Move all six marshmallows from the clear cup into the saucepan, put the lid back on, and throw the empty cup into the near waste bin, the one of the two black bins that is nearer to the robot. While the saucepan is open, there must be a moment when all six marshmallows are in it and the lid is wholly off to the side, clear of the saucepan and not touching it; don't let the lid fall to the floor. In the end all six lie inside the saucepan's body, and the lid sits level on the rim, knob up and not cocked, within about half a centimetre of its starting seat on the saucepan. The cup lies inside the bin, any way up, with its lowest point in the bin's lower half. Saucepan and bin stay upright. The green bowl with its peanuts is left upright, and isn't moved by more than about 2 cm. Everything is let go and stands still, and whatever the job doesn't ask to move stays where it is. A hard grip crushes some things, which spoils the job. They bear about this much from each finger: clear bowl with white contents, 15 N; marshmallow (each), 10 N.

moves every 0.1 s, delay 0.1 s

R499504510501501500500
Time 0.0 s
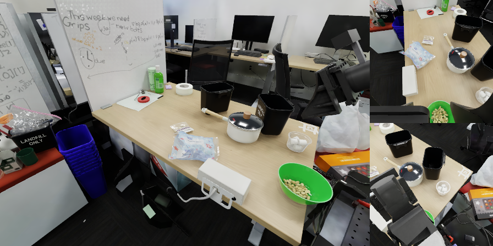C534 R583554345452566557576499565073

R499508520501502501500
R497514533501504501500
R497522543501505500500
R495526542500504499500
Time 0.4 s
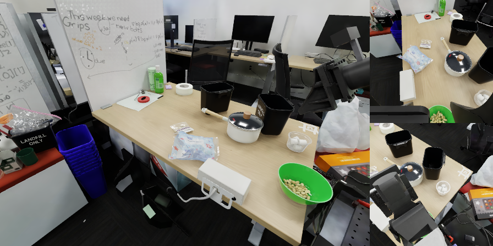C534 R583554350452564561578499562073

R494525542500503500500
R494522543501503501500
R494521546502503502500
R493521548502503502500
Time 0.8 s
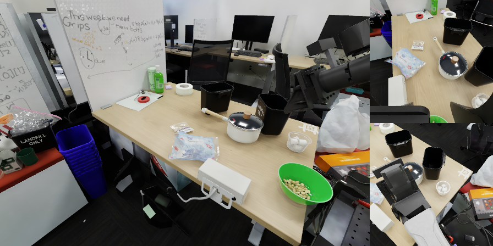C534 R583560363457564564582498557073

R492521548502502502500
R491520547502502502500
R492521547502503502500
R493523546502503502500
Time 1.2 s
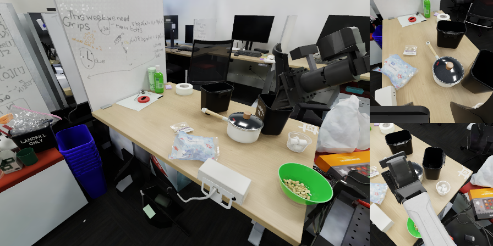C534 R581565377459561568585498553073

R494524546502503502500
R495525546501504502500
R496526547501504502500
R496526547501504502500
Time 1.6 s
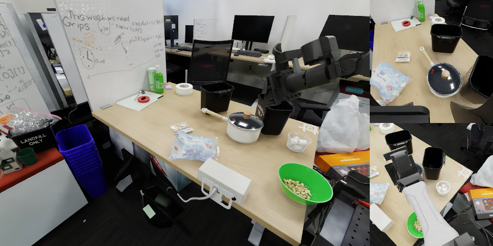C534 R580570390461558571587497549073

R497527546501505502500
R498528546500505502500
R498529545500506501500
R499533544500506501500
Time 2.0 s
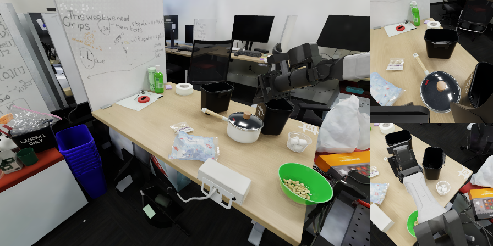C534 R578575404463555575589497546073

R500538542499506501500
R501540539498506501500
R503547533498506501500
R503549526497506501500
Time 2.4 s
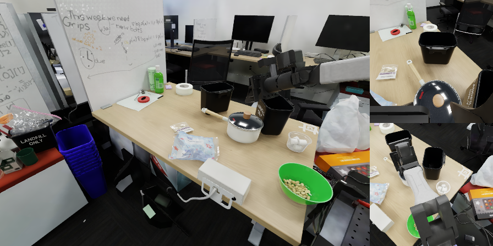C534 R576581417464552577590498544073

R503550520497505500500
R503541516497505500500
R504537512498504500500
R505533510498504500500
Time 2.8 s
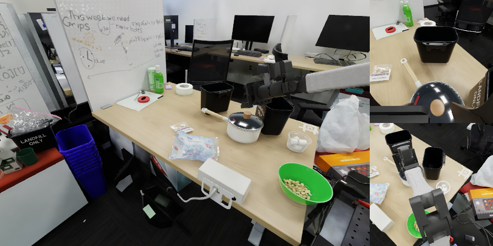C534 R575590422465553577591499542073

R505532509499504500500
R506534507497504499500
R507536506496504499500
R507536504496503499500
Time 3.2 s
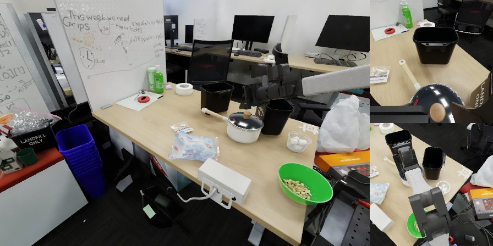C534 R574592424465551579591499542073

R507535504496503499500
R507534504496503499500
R507534503496503499500
R507533502496503499500
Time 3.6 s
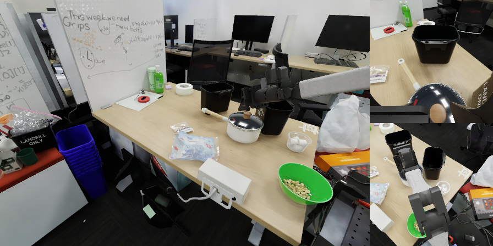C534 R574595425465551579591499542073

R508531502496503499500
R508529501495503499500
R508529500495503498500
R509530499495503498500
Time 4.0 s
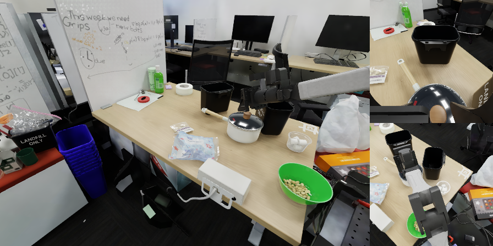C534 R574596425465550579591498542073

R508530499495503498500
R508528499495503498500
R507520498496503499500
R504508499
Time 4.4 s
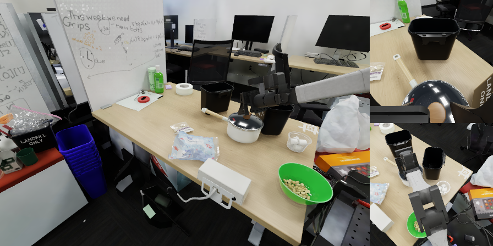C534 R575602425467553578592499540073

hold
R500498498
R499499498
R499499498
